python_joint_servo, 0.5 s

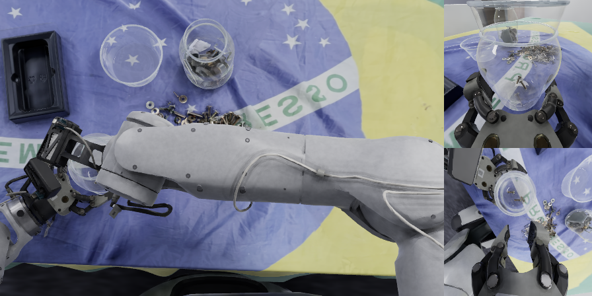R joints -2 -94 -7 -80 -8 18 65, 346 178 180, 12 30 -95, 93 -36 0, 38. L joints 91 -56 -74 -67 91 -40 48, 358 236 61, 61 -78 -10, -79 -61 0, 108. Camera 216 6 1050, 18 0 -98, 2 -100 0
right.servo_j([-0.041, -1.641, -0.126, -1.405, -0.144, 0.312, 1.135])
right.gripper.move(0.038)
left.servo_j([1.592, -0.973, -1.299, -1.174, 1.596, -0.691, 0.833])
left.gripper.move(0.108)

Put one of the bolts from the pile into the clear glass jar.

right.servo_j([-0.152, -1.157, -0.163, -1.854, -0.275, 0.481, 1.044])
right.gripper.move(0.039)
left.gripper.move(0.090)
